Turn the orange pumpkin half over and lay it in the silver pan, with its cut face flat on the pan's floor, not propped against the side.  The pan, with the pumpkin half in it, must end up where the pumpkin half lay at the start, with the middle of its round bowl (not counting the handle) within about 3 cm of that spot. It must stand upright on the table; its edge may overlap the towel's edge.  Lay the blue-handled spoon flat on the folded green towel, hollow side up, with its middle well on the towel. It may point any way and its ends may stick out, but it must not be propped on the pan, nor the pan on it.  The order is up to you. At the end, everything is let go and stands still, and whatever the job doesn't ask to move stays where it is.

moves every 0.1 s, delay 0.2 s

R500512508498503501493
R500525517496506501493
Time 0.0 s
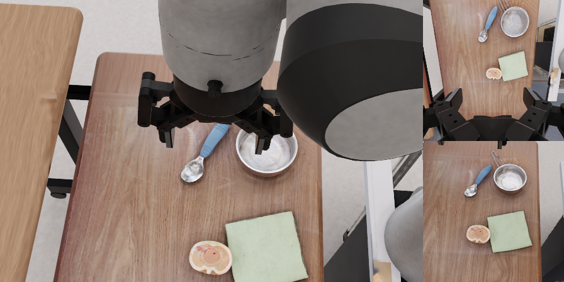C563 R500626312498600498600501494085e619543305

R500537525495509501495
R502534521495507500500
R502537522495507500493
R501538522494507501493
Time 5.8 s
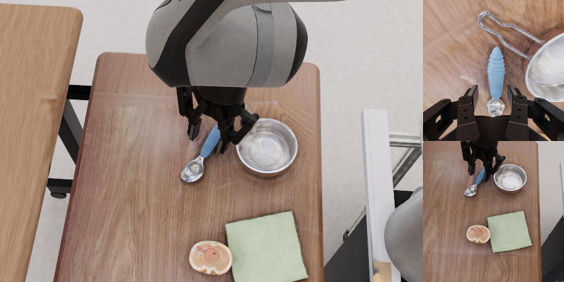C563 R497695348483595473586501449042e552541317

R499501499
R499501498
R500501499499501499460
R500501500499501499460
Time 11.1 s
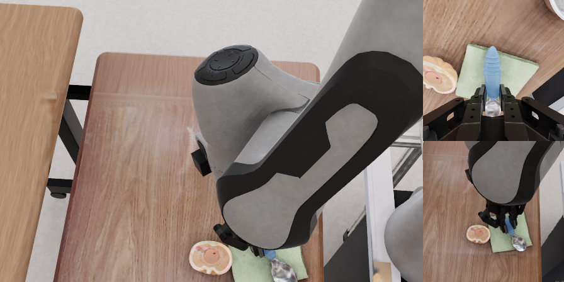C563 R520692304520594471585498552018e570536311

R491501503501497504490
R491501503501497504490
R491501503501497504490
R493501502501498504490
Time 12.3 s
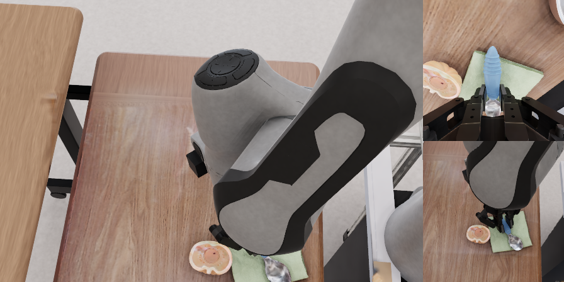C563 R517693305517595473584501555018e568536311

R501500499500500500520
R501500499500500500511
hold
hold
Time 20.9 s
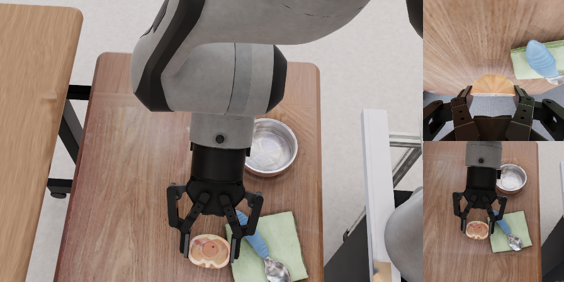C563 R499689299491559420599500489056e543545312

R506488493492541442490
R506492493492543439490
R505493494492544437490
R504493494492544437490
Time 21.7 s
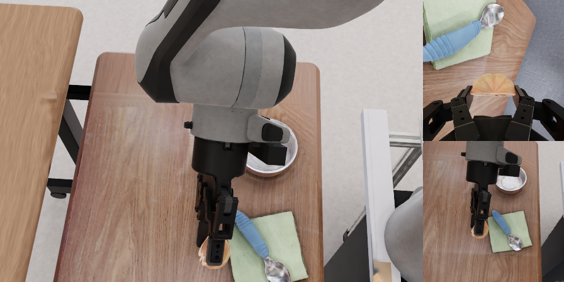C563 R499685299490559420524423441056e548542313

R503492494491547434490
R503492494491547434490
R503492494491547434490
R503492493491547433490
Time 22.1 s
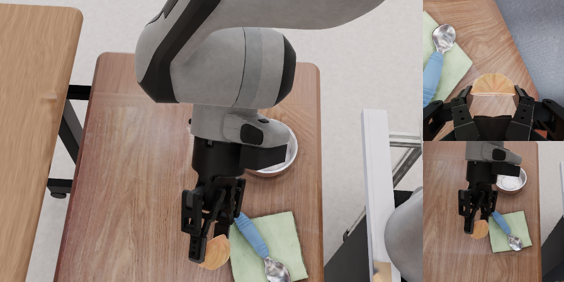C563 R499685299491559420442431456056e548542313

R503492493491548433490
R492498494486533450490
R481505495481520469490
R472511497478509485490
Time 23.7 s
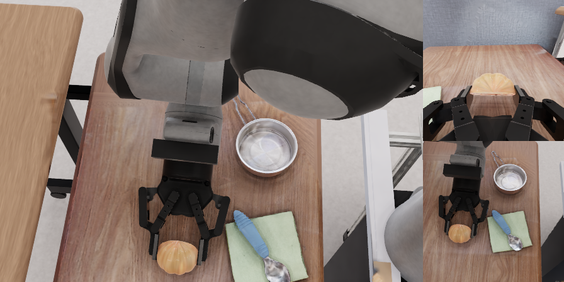C563 R487694298491534407401500510056e521563316

R492499497495500501490
R493498497496501500490
R494498497497501500490
R494498497497501500490
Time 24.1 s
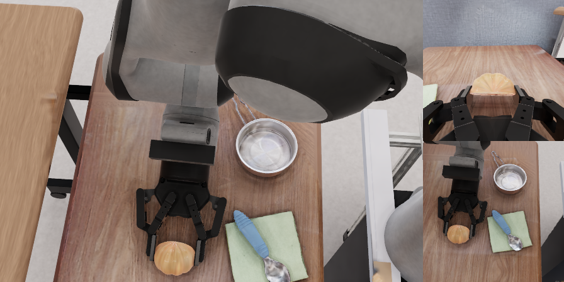C563 R486695298491532406400500510056e519566317

R494498497497501500490
R495498498
R497497498
R499497499
R499498500
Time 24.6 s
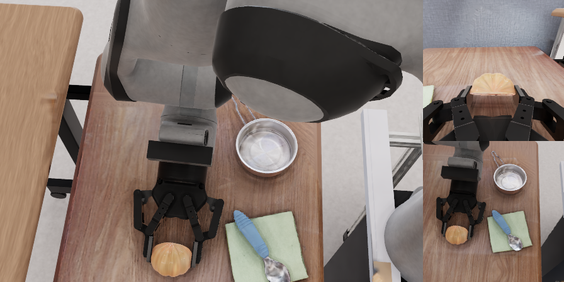C563 R485695298490530405401500510056e518567317

R500498500
hold
hold
hold
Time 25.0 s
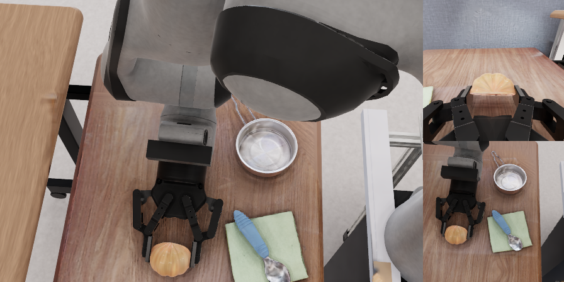C563 R484695298490529405401500510056e518567318

R500499500500500500520
R500499500500500500520
R500499500500500500520
R500499500500500500513
hold
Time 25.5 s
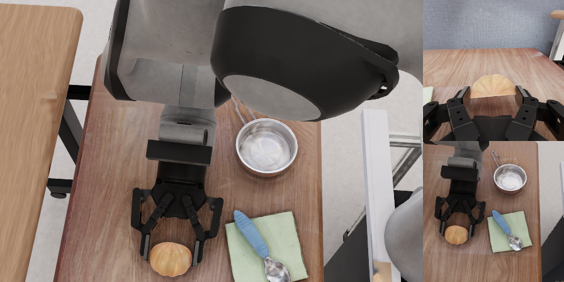C563 R484695298490529405401500510063e518567318

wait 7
R500484500
R500468500
R501461500503496501500
R504459500505493503500
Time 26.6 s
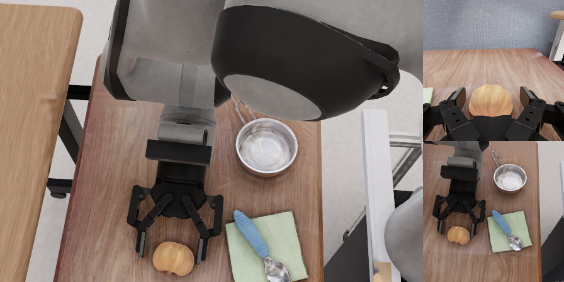C563 R484694298490528405401500511076e519566318

R507469499509488506500
R508482498513484508500
R509494497516481509500
R509501496517479510500
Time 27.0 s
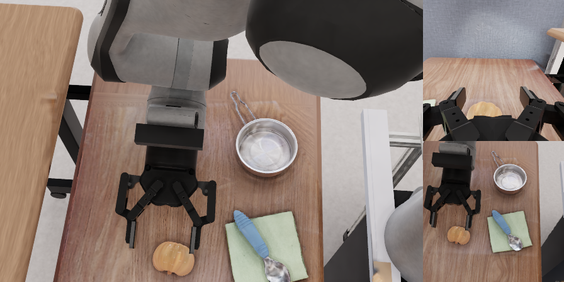C563 R482684299494530405400496505076e525560317

R508503497517478512500
R507504500517477513500
R506504502517477513500
R505504504517477513500
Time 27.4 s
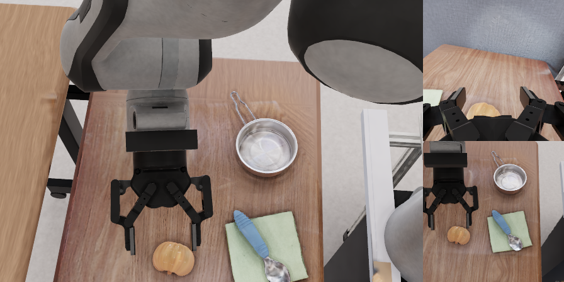C563 R483682297508543410402488486076e529555313

R504503504516477514495
R504503504516476514495
R504502504516476514500
R504502504516476514500
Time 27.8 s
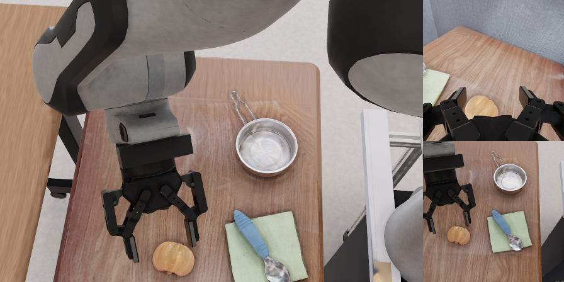C563 R483683298520557420409482464073e533552310

R503502503515476514500
R504502503515476514500
R505502503515477514500
R507502503515477513500
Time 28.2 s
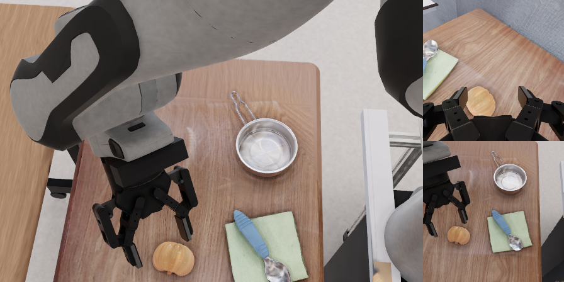C563 R483683298528570435421479443071e537549306

R508501502514476513500
R508501501514476513500
R507500501514476514495
R507500501514476514495
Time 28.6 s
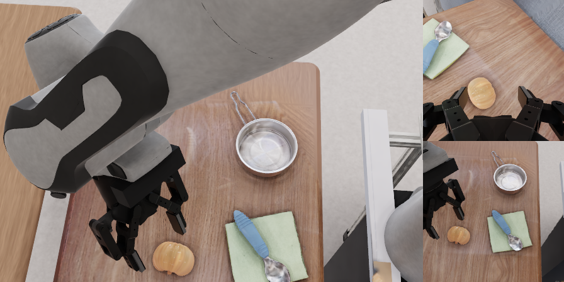C563 R482684299532582452436481425071e541546303

R507500501514476514500
R507500501513476513500
R506499500513476513500
R506499500513476513500
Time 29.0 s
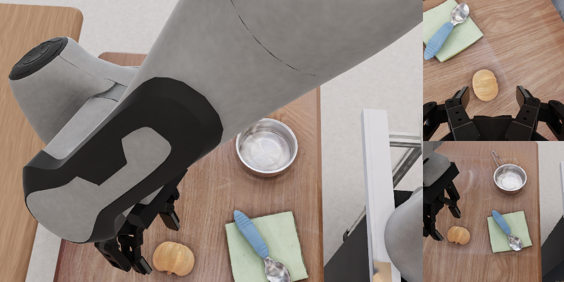C563 R482684300530591471456486411066e546543302

R505499499514477513500
R505499498514477512500
R506499497509484509500
R507499496505490506500
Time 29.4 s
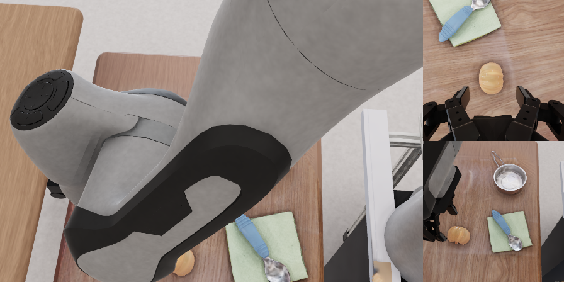C563 R481684301524596488475494403066e551541301

R506499498502494504500
R505499499501496503500
R504499499501497502500
R504499499501497502500
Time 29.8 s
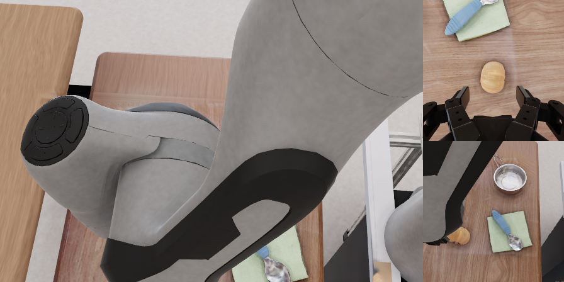C563 R482684300519598497487500401066e554540301

R504499499
R504499498
R502499499
hold
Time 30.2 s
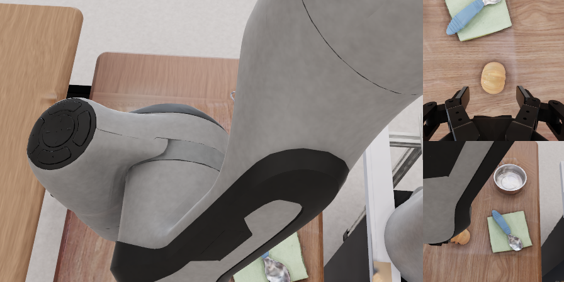C563 R482684300518598498489500401066e555540302

hold
hold
hold
hold
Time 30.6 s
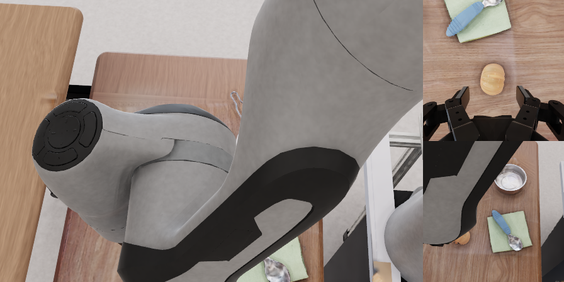C563 R483684300517598498490500401066e556539302

hold
R500503500500506500500
R502505501500513499500
R503512500500516499500
R505518500499518500500
R505523499499513500500
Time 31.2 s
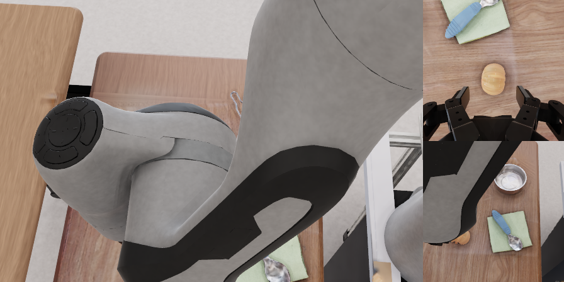C563 R483684300517598498483501401066e556539302

R504525500499509499500
R503525499500505499500
R501522498500503499500
R500520498
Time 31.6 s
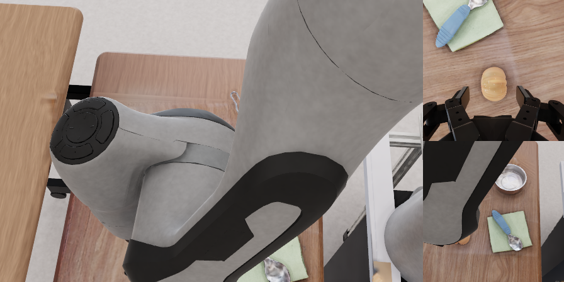C563 R485687301516599496472500404066e554540301

R500518498
R499517498
R499517498499501500500
R499515499
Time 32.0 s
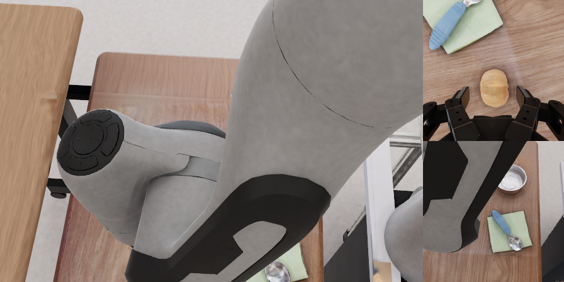C563 R486692300517599496469502405066e551541299

R499513500
R499510500
R499508500
R499507500
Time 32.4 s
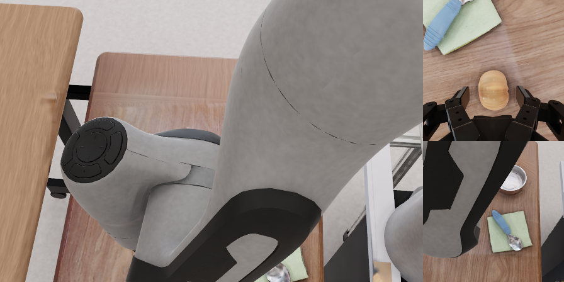C563 R486694300516599497468502405066e549542298

R499507500
R499506501
R499505501499499499460
R498503501499499499460
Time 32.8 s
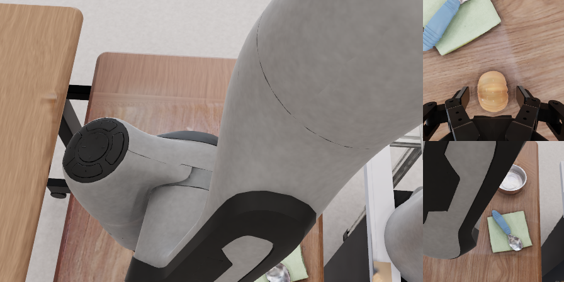C563 R486695300516599496468501405066e548543297

R497500500499500500460
R496499499500500500460
R497498499500500500460
R499499499500500500460
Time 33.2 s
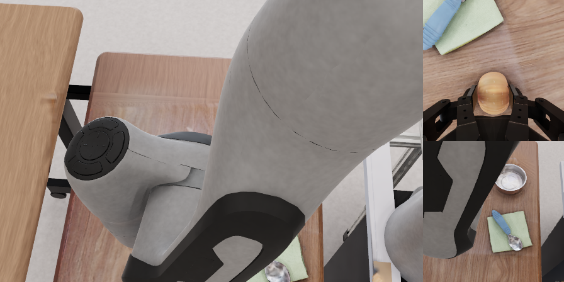C563 R486697300517598495469500405042e547543297

R501500500500500499460
R501500500500500499460
hold
hold
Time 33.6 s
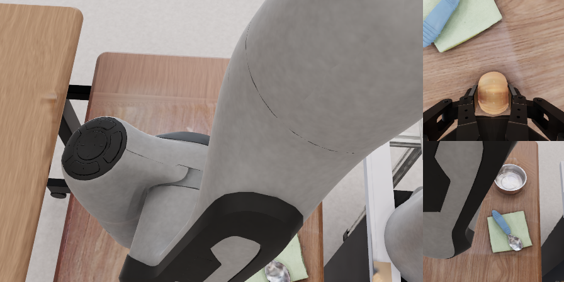C563 R485696300516599495469500405040e547544297

hold
hold
hold
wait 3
R501485501
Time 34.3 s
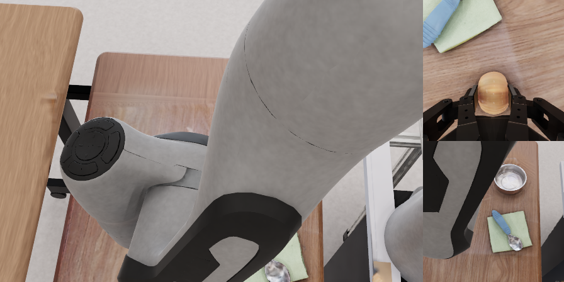C563 R485696300517598495469500405040e547543297

R501470501
R508463509500503500490
R515459514499507501490
R526467522499511501490
R536478527499513501490
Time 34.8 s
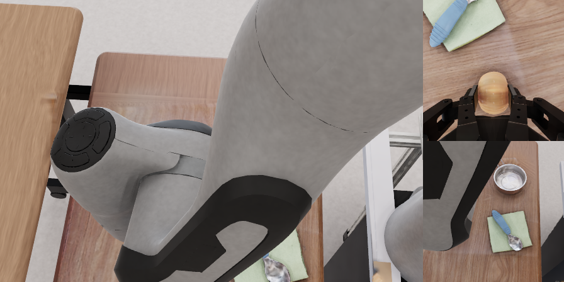C563 R485692302519598496469502405040e550542299

R540487528499513500490
R542492529498514500490
R540494529498515501490
R538494528498514501490
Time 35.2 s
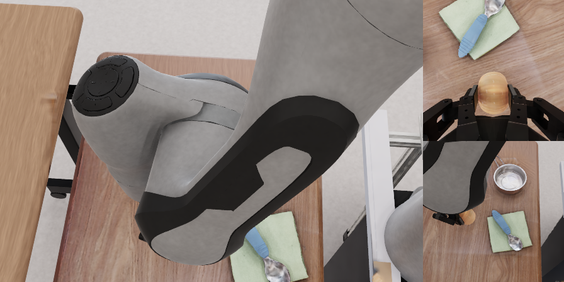C563 R491686312519598493458502409040e558538307

R537494529499514502490
R537494529499515502490
R535494527499514502490
R535495526499515502490
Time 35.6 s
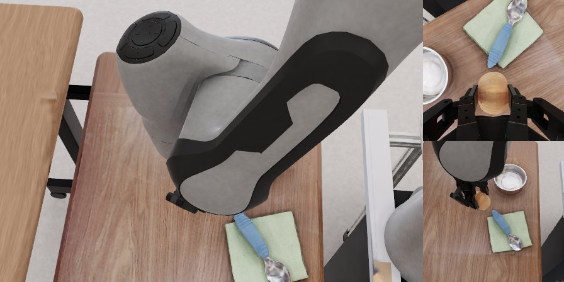C563 R501686323520598490447502415040e565537313

R534495525499514502490
R533495523499514502490
R525495514499510503490
R521496510499509503490
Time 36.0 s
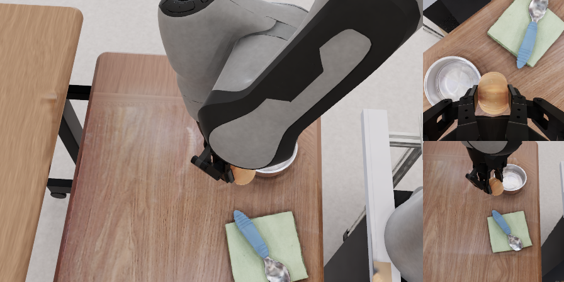C563 R510686334519597487436502424040e571536317

R517496506499508502490e524498501
R516497505499507502490e520499499
R515497504499506502490
R513497502499505502490
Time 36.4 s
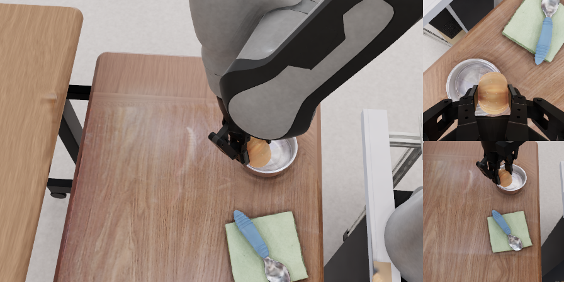C563 R516685341517597485429502430040e576536319

R511497500499504502490
R509496499499503502490
R509496499
R509496499499502502490
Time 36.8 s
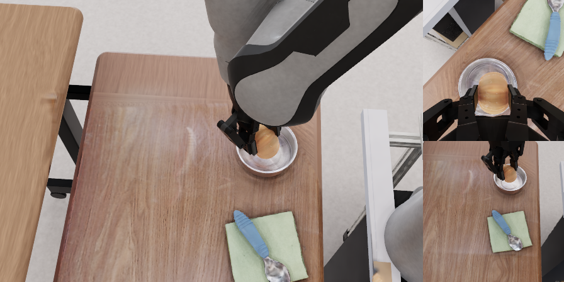C563 R519686344517597484425502434040e577536319

R509497499e514499496
R507497497e513499496
R506497495
R504497492
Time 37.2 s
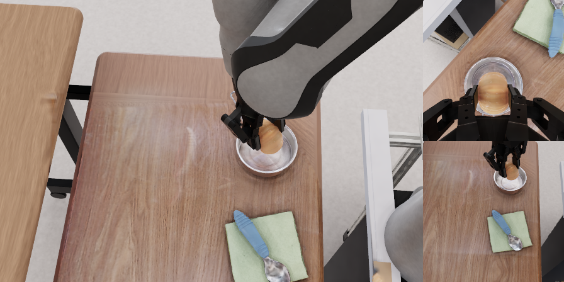C563 R521685346516597483423502436040e578536319

R503497491
R502497491
R502497491
R502497492
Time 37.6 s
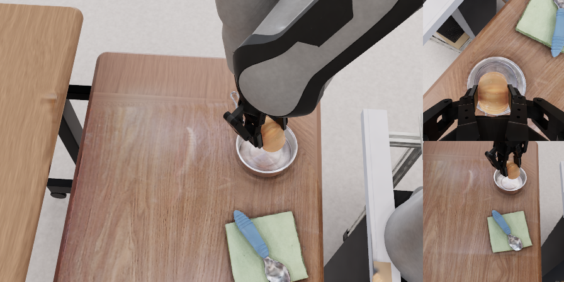C563 R522685347517597484423502436040e578535319

R501498494
R500498497
hold
hold
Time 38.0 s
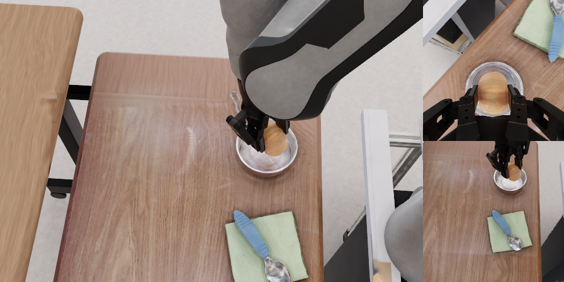C563 R522685345515597482423500436040e580535318

R499501501
R500502502
R500502502
R500502502
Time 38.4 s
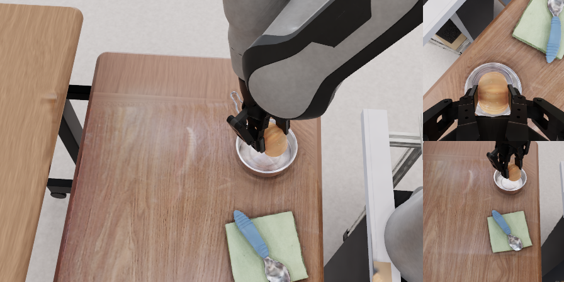C563 R522684344514597482423500436040e582535318

R500502502
R500502502
R500502502
R500502502
R500502502
R499502502
R499501502
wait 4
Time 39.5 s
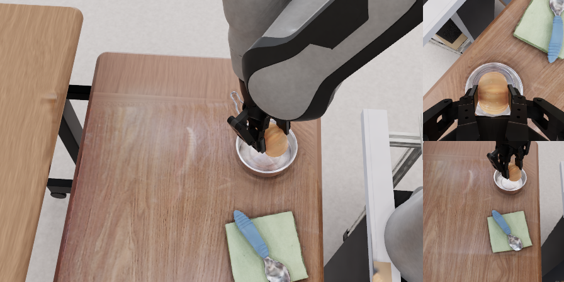C563 R522685344515597482423500436040e581535318

R498506500
R498512500
R499512499
R499515498
R499515497
R498514497
